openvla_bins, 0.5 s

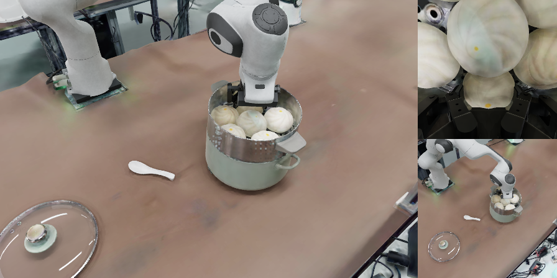R 116 -95 875, 0 40 92, -100 -3 2, 66. Camera 718, 1 -69 -72

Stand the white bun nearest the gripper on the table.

129 87 82 128 129 128 90
